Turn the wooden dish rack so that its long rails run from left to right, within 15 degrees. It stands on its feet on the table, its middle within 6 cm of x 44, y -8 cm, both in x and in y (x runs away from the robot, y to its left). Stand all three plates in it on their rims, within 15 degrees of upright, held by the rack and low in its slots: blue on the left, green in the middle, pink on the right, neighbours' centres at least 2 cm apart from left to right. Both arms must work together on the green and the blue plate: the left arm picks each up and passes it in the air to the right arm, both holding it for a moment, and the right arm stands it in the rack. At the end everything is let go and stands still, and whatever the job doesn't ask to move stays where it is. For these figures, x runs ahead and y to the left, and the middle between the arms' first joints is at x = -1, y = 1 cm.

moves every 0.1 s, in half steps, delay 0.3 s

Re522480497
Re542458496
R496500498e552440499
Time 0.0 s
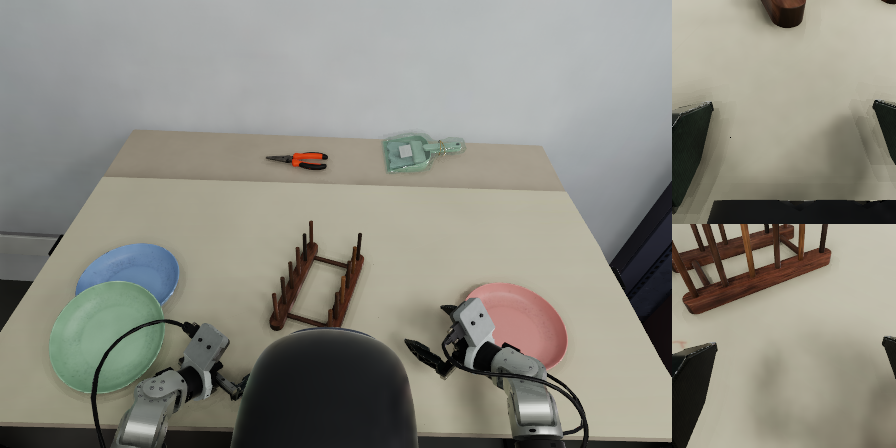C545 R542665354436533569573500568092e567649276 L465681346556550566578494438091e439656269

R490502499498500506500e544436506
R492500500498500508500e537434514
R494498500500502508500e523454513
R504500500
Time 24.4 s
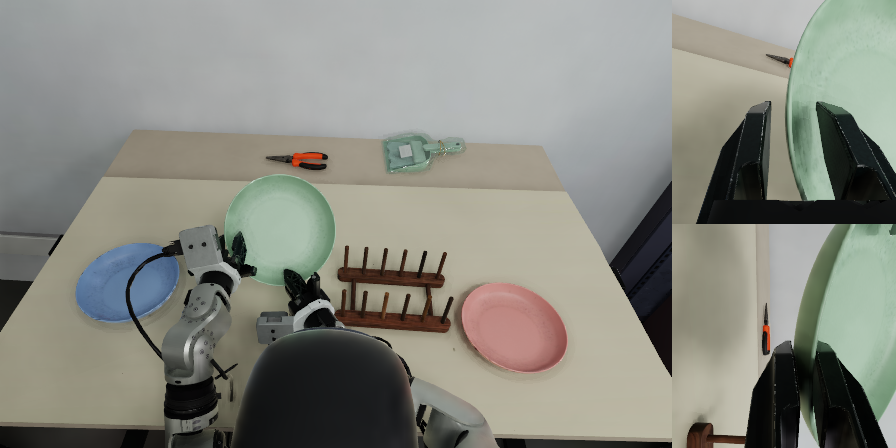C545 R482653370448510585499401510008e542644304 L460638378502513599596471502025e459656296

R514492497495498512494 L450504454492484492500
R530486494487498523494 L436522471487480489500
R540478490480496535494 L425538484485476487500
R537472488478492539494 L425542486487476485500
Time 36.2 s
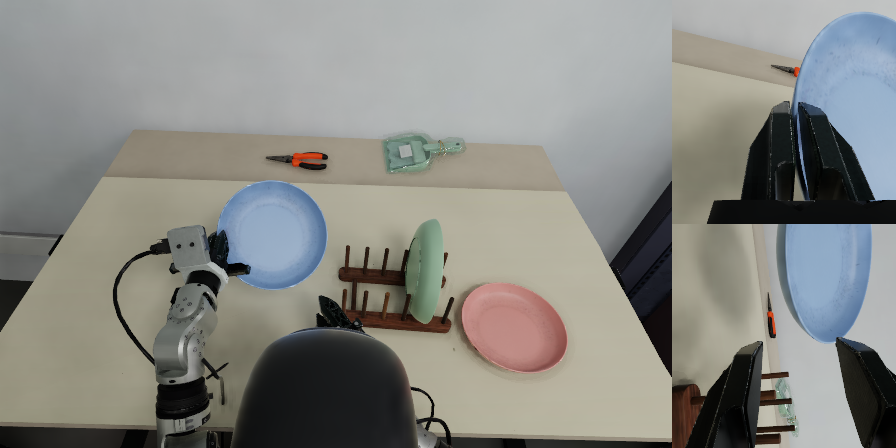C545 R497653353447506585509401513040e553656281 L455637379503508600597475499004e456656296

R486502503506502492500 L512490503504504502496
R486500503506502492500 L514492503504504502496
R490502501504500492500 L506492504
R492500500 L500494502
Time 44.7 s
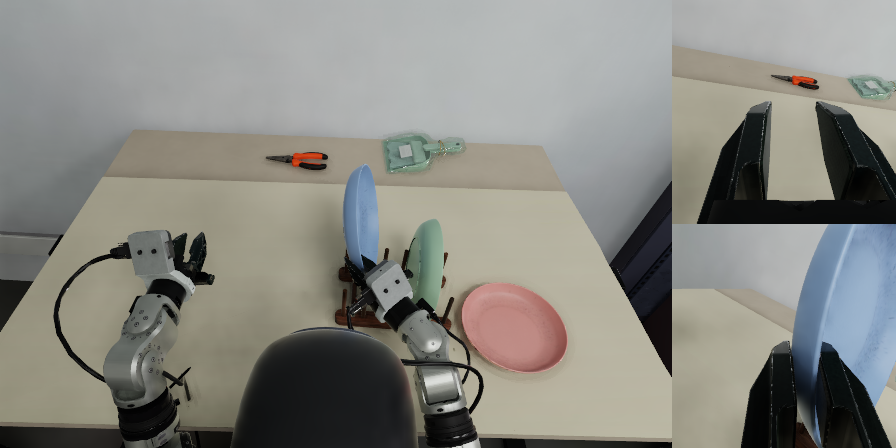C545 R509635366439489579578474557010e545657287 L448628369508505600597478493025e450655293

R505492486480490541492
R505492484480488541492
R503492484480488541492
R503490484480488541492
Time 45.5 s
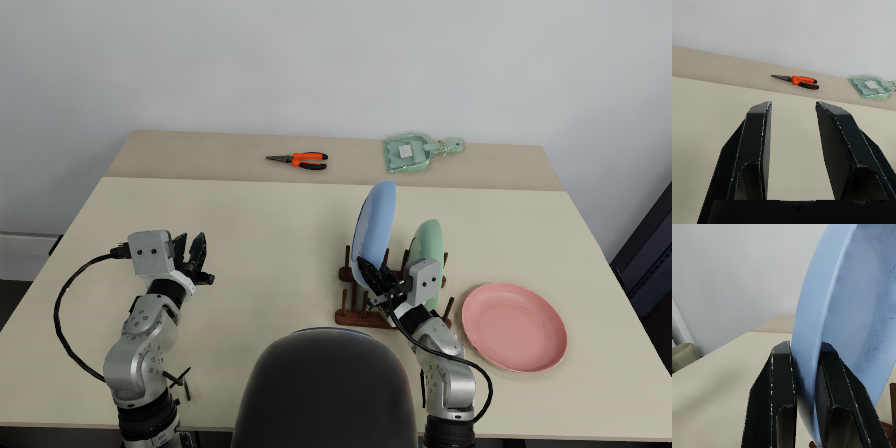C545 R514633364442481579575526561010e540658285 L448628369508505600597478493025e450655293

R490498491500494502492
R488496491502494502492
R490498493
R494498496
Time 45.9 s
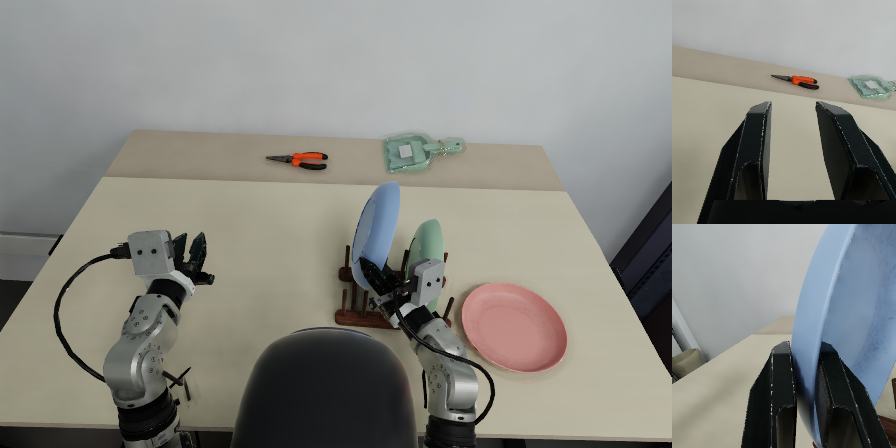C545 R514633364443481580574529560010e539658285 L448628369508505600597478493025e450655293

R496496498
hold
hold
hold
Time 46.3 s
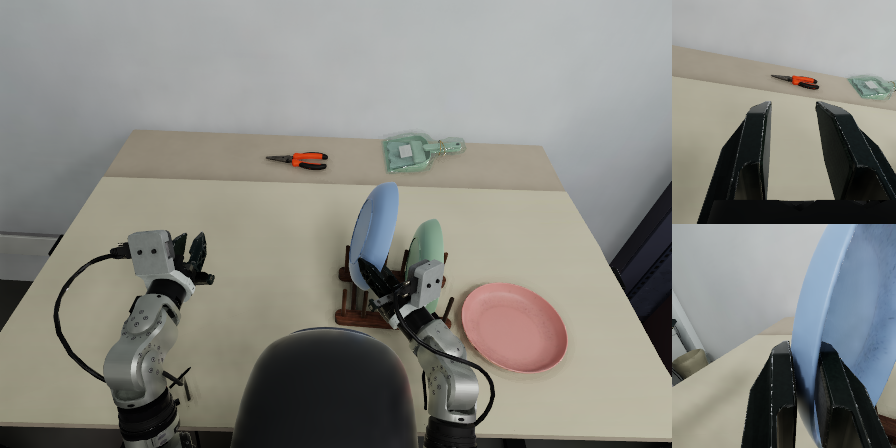C545 R514633363442480579573529562010e539659284 L448628369508505600597478493025e450655293

hold
R502524494
R503548490500498498492
R500566494500498492492
R496564498499500488492
R494556500499500486492
R496542500499500490492
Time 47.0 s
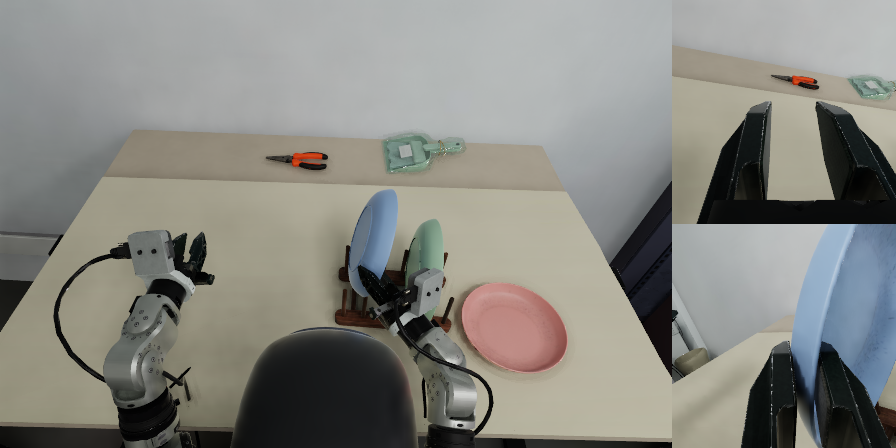C545 R514637362441480578572529563010e540659282 L448628369508505600597478493025e450655293

R494536502499500490492
R494532500499502488492
R494532500497502488492
R496526500498502490492
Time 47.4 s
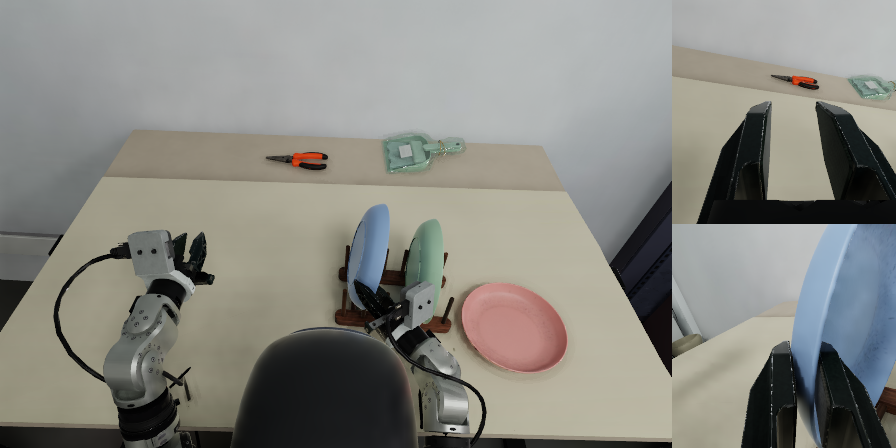C545 R513645361439483577573525563010e540660280 L448628369508505600597478493025e450655293

R498526502498502490492
R500524502498502490492
R500524500498502490492
R500522500500502492492
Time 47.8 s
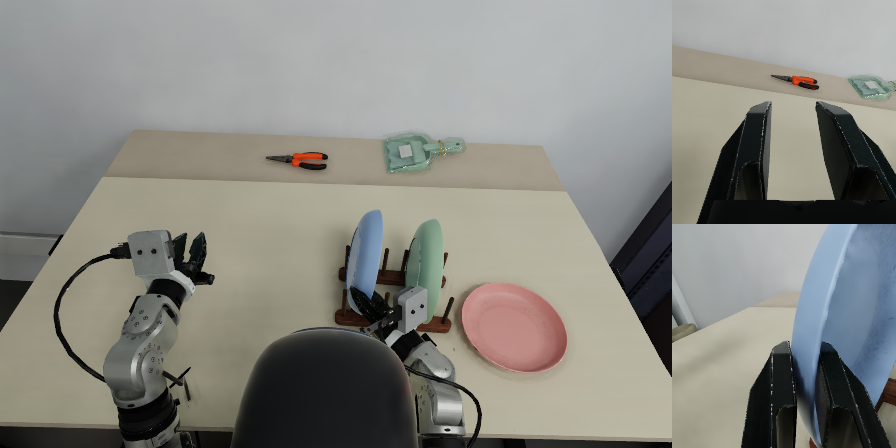C545 R511649361438486577575520563010e540660279 L448628369508505600597478493025e450655293

R500518500
R502512502
R502508500
R502506500
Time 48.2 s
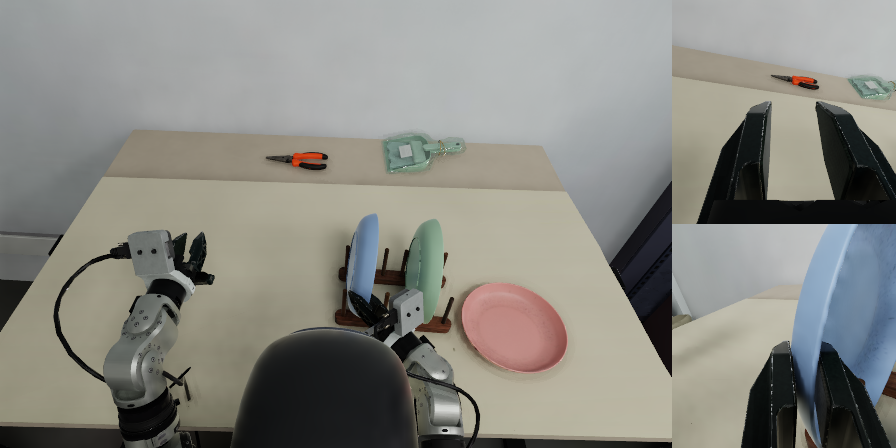C545 R511652361438489577575517563010e540660279 L448628369508505600597478493025e450655293

R502506500
R502506500
R502504500
hold
hold
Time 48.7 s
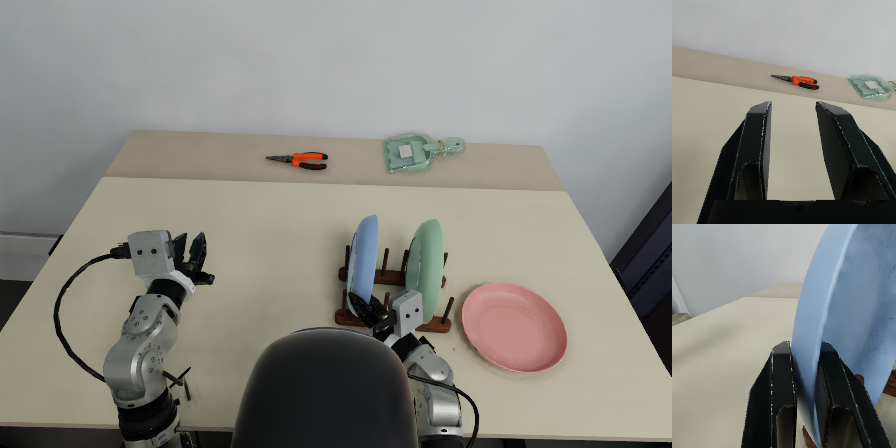C545 R511653362438489578576516563010e540660279 L448628369508505600597478493025e450655293

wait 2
R500500500498500500518
R500500500498500500518
R500500500498500500513
hold
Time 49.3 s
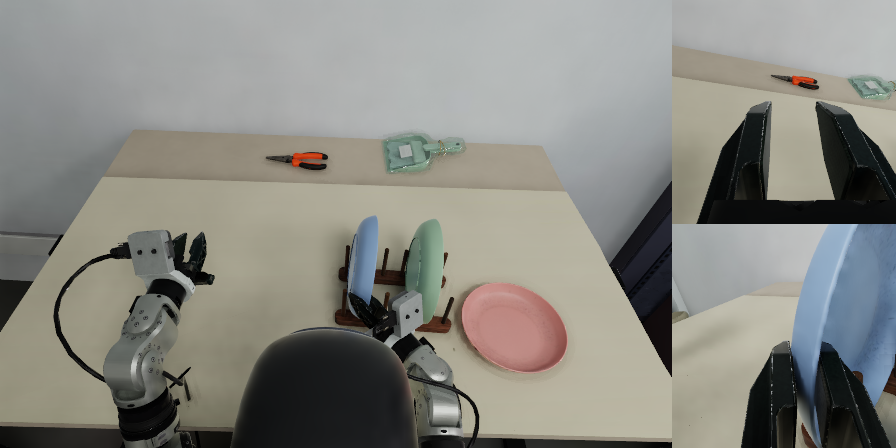C545 R511653361438490578576516563011e540660279 L448628369508505600597478493025e450655293

hold
hold
hold
R519500477
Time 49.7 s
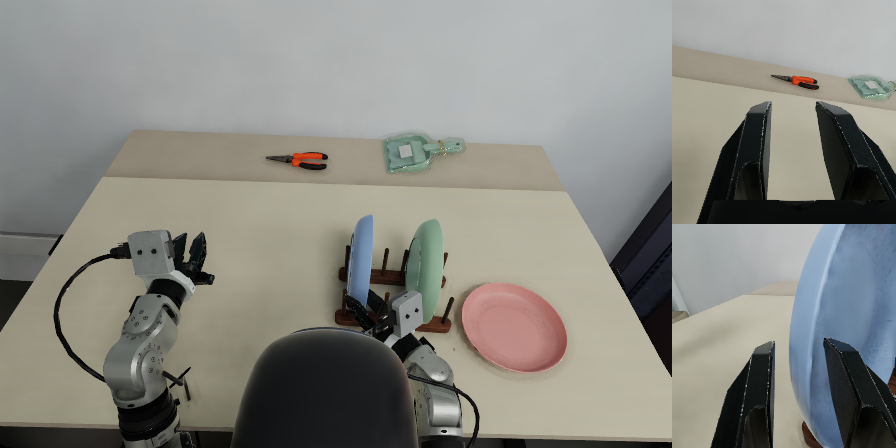C545 R511653361438490578576517563026e540660279 L448628369508505600597478493025e450655293

R538498454
R538496454
R544492458502500494500
R554498455499500486500
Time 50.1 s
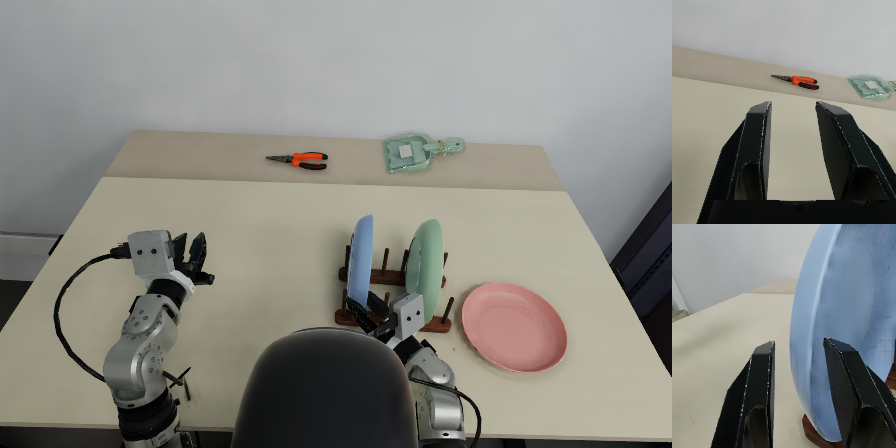C545 R512654359438491578576517563026e541661277 L448628369508505600597478493025e450655293

R556502455497502484500
R556506463495504476500
R561512469490506466500
R567516473488506459500
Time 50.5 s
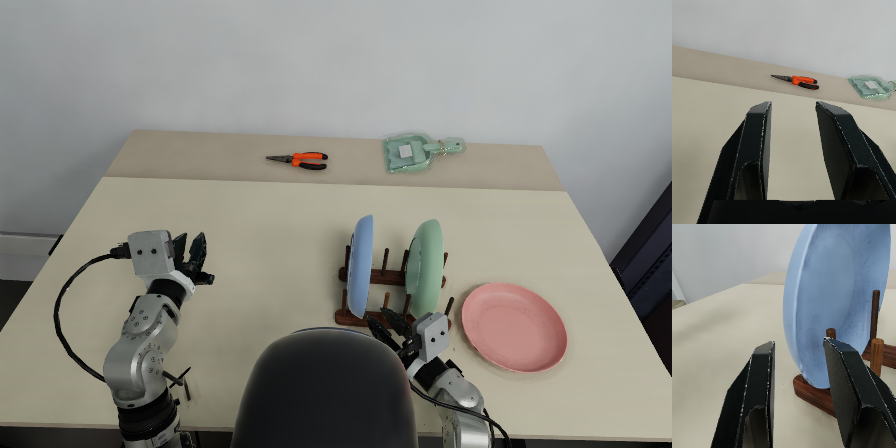C545 R521654351437495578577513563026e546661269 L448628369508505600597478493025e450655293

R569518473488508457500
R571520472488510457500
R573522472488510457500
R575520476490510454500
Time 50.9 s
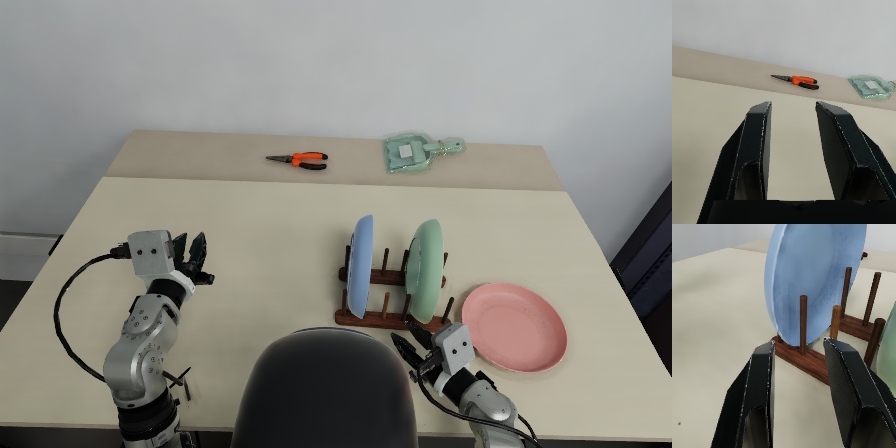C545 R530656345439512579579501561026e554658263 L448628369508505600597478493025e450655293

R577520478490510454500
R579520486490510454500
R582520492488510455500
R580518500488512457500
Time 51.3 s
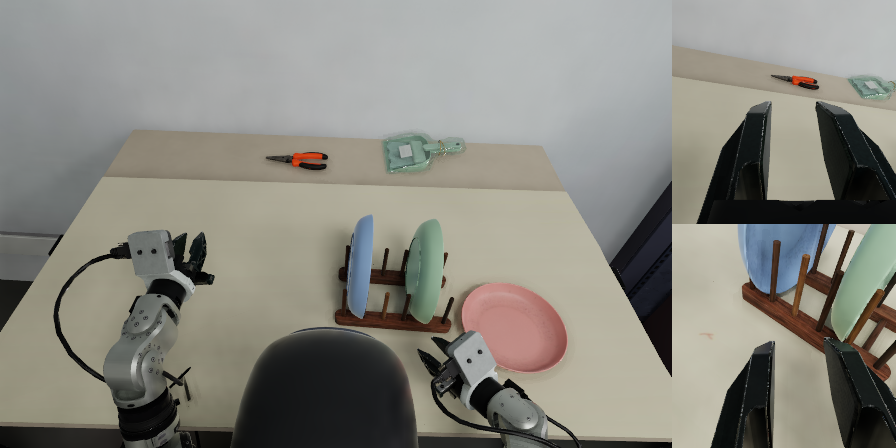C545 R541660340448532579579484559026e562654260 L448628369508505600597478493025e450655293

R574518504490512460500
R566516507490512468500
R555514511493508474500
R549510512495508478500
